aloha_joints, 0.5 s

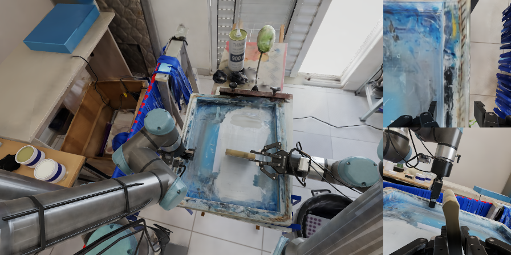R joints 65 -67 136 -89 -22 -1, 386 -38 76, 8 99 -13, 94 -3 34, 23. L joints 58 -96 148 -145 -88 -37, 341 236 29, 7 1 -100, -8 100 0, 57. Camera 58 16 775, 49 24 -84, 25 -96 -13
[1.007, -1.676, 2.582, -2.533, -1.528, -0.637, 0.65, 1.135, -1.177, 2.377, -1.561, -0.376, -0.013, 0.26]

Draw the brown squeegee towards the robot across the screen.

[1.007, -1.676, 2.582, -2.533, -1.528, -0.637, 0.64, 1.135, -1.180, 2.372, -1.552, -0.381, -0.012, 0.00]
